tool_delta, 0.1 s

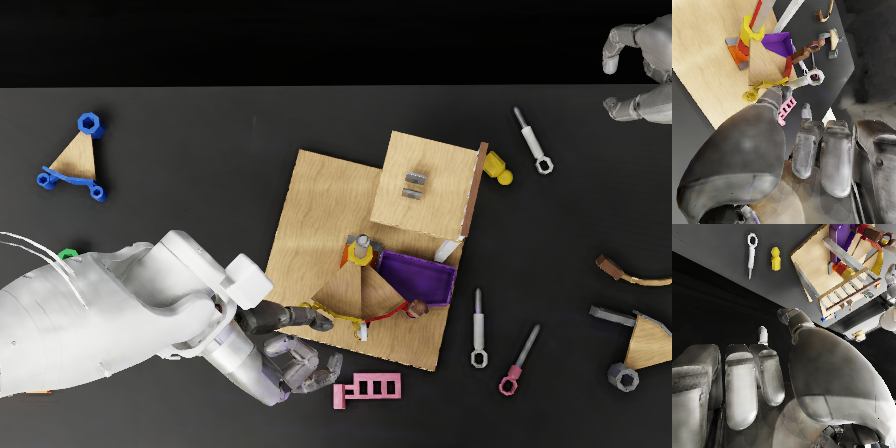R 307 780 317, -26 97 2, -8 0 -100, 30, tips -50 -75 196, -46 -113 196, -26 -77 96, -8 -80 90, 10 -86 79. L -6 890 41, 86 44 26, 29 0 -96, 27, tips -47 77 193, -45 112 194, -25 79 99, -6 81 93, 14 87 84. Camera 1030, 0 98 20, 100 0 0

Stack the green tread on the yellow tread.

R500500500500500500501t500500500i500500500r500500500l500500500 L501499498500501500503t500500500i500500500m500500500
